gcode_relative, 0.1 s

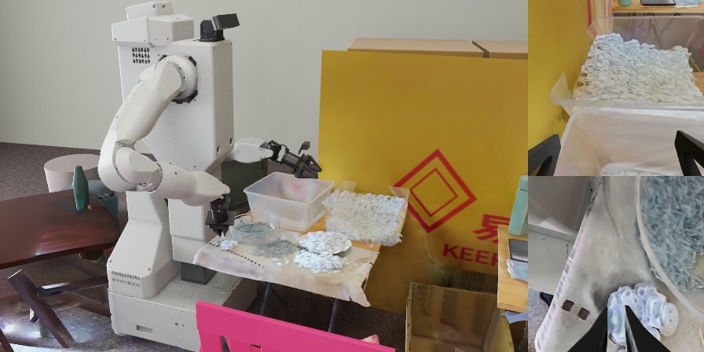R 182 -153 43, -10 38 -92, 97 25 -1, 13. L 441 247 181, 93 1 -37, 0 -100 -1, 89. Camera 893 -1730 902, -31 89 -34, 94 33 0

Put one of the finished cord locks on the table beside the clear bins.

T1 G91 G1 X-0.1 Y0.0 Z-1.1 A0.0 B0.0 C0.0 S7.2
